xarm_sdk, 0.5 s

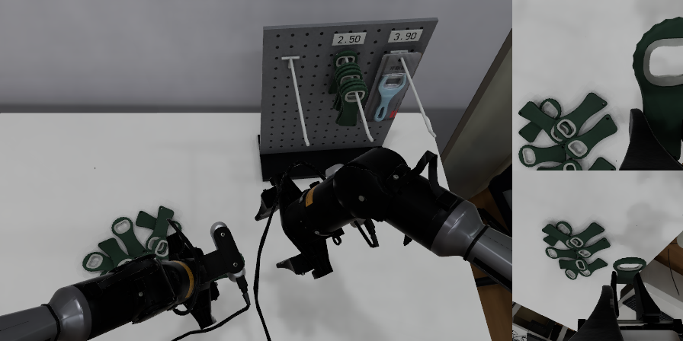R 251 -13 275, 10 42 -90, -88 -39 -27, 68. L 233 97 162, 36 -21 -91, -88 -40 -26, 30. Camera 7 23 844, 53 -1 -84, -1 -100 1
right.set_servo_cartesian([251.5, -13.4, 274.9, -163.1, 19.1, -60.2])
right.set_gripper_position(578)
left.set_servo_cartesian([232.5, 97.3, 162.3, -164.0, -19.2, -70.9])
left.set_gripper_position(255)

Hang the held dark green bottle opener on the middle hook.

right.set_servo_cartesian([252.4, -11.8, 271.5, -163.6, 19.4, -60.1])
right.set_gripper_position(582)
left.set_servo_cartesian([234.4, 92.8, 172.9, -163.0, -20.7, -71.5])
left.set_gripper_position(156)
